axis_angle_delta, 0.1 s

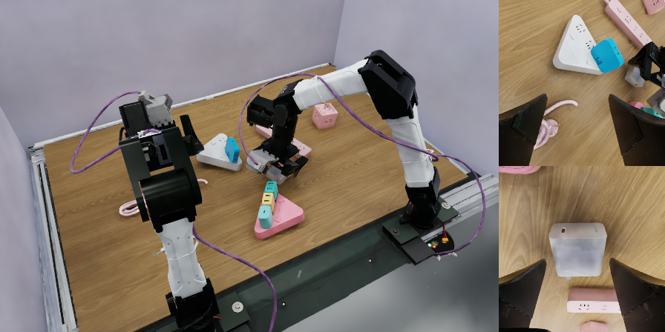R 320 -84 24, -6 15 -99, 92 38 1, 79. L 410 165 135, 53 -70 -47, -57 -71 42, 78. Camera -342 371 837, 62 -33 -71, -46 -89 1

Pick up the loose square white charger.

right position: 0.0 0.2 -0.1; rotation: 0.07 0.96 0.29 0.4; gripper: 7.9
left gripper: 7.9
